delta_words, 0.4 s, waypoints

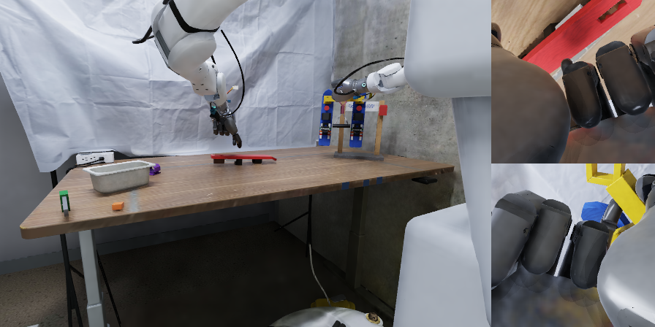R 434 -82 1197, 33 -34 88, 93 -1 -36, 17, tips -66 -152 218, -66 -176 218, -31 -144 124, -10 -148 122, 4 -150 111. L -45 131 1018, 14 99 5, -30 0 95, 66, tips -61 124 229, -59 203 230, -23 143 133, -3 147 129, 11 154 117. Camera 228, 0 20 98, 100 0 0

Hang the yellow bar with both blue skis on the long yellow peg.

R right 5 down 1 away 12 tipnear 1 ccw 1 tipleft 1 close 17 L right 0 tipaway 0 open 2t500501500i500500500m500500500
